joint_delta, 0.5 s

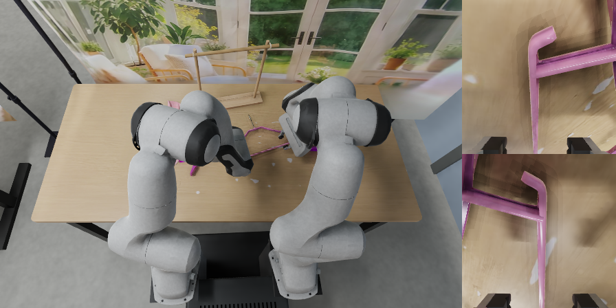R joints -7 28 -3 -129 48 134 66, 473 -241 48, -9 54 -84, -95 -29 -8, 42. L joints -18 29 -15 -132 -131 158 39, 418 -66 47, 28 -61 -74, 95 31 10, 41. Camera -143 22 1154, 45 -2 -89, -4 -100 0

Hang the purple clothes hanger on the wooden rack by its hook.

R495538508516516528468501 L495539512519482473531501
